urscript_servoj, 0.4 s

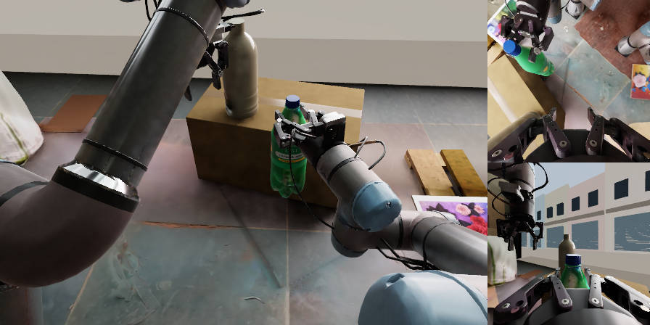R joints 87 -82 124 -222 -63 -179, 602 -68 440, 91 40 0, 40 -91 -1, 55. L joints 64 -63 34 -60 -91 297, 625 130 487, -1 -1 -100, -61 79 0, 70. Camera -8 -3 866, 72 6 -69, 3 -100 -5
servoj([1.5165, -1.4340, 2.1566, -3.8709, -1.1011, -3.1185]) # right
rq_move(94) # right
servoj([1.1135, -1.1067, 0.5934, -1.0511, -1.5872, 5.1847]) # left
rq_move(51) # left

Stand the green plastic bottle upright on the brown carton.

servoj([1.5792, -1.5703, 1.9982, -3.5820, -1.2700, -3.1215]) # right
rq_move(209) # right
servoj([1.1135, -1.1067, 0.5923, -1.0500, -1.5872, 5.1847]) # left
rq_move(50) # left
